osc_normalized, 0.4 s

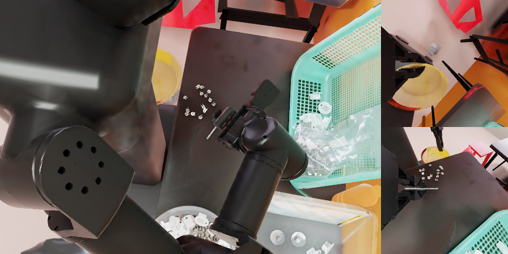R 215 48 35, -22 35 -91, 82 -44 -37, 3. L -78 288 -75, 51 1 -86, 55 -77 32, 7. Camera 178 -295 990, -4 32 -95, 99 13 0

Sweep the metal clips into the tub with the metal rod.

[-0.043, 0.095, -0.031, 0.024, 0.061, -0.069, 1.00, 0.431, -0.063, 0.010, -0.005, -0.002, 0.000, 1.00]
